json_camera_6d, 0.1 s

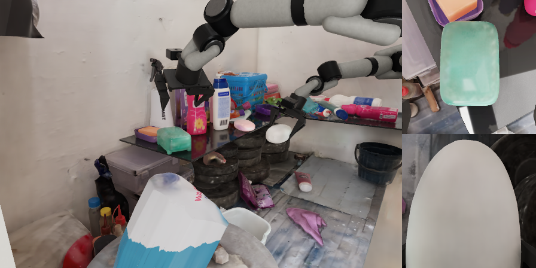R 271 -7 973, -46 88 9, -79 -45 42, 72. L -54 -78 735, -24 63 74, 91 -13 40, 89. Camera 574, 0 -95 -31
{"right": {"position": [0.271, -0.007, 0.973], "rotation": [-0.410, -0.120, -0.904, -0.788, -0.452, 0.417], "gripper": 0.072}, "left": {"position": [-0.054, -0.078, 0.735], "rotation": [-0.345, -0.769, 0.538, 0.908, -0.128, 0.398], "gripper": 0.089}}

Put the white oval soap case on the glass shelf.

{"right": {"position": [0.287, -0.058, 0.998], "rotation": [-0.424, -0.127, -0.896, -0.774, -0.464, 0.432], "gripper": 0.065}, "left": {"position": [-0.054, -0.077, 0.735], "rotation": [-0.346, -0.768, 0.538, 0.908, -0.129, 0.399], "gripper": 0.090}}
